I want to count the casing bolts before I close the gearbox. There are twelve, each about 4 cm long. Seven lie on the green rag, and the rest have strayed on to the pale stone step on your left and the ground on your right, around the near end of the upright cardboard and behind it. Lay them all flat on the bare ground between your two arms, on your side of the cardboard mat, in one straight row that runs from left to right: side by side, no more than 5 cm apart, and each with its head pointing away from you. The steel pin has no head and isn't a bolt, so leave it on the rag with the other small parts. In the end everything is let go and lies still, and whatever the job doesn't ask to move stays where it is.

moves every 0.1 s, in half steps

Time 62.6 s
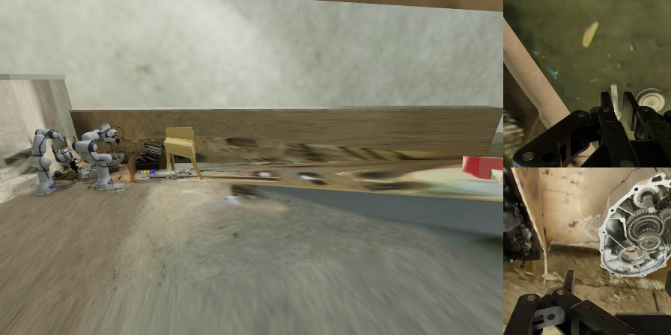C521 R058706980491586550402500482088e071666828 L000802984512598514405507530017e000651905

L500508500
L500506500
L500506500
L500506500
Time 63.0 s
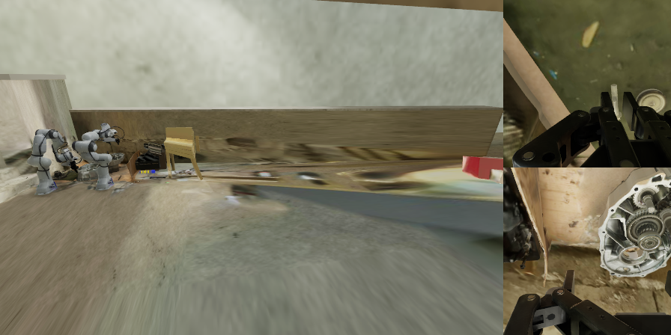C521 R058706980491586550402500482088e071666828 L000803984512598515405507529017e000651905

L500506500
L500506500
L500506500
L500506500
L500506500
L500504500500500500482
L500504500500500500482
L500504500498500500484
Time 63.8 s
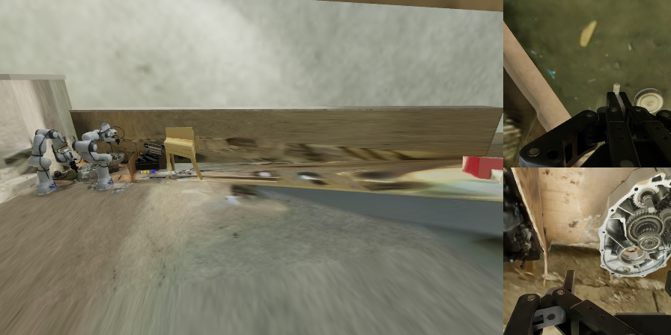C521 R058706980491586550402500482088e071666828 L000803985512598515405507529005e000652905

L504506499498500500495
L504504499498500500495
L504506499498500500495
L503488497
L501470496
L501438496
L501406496498498502495
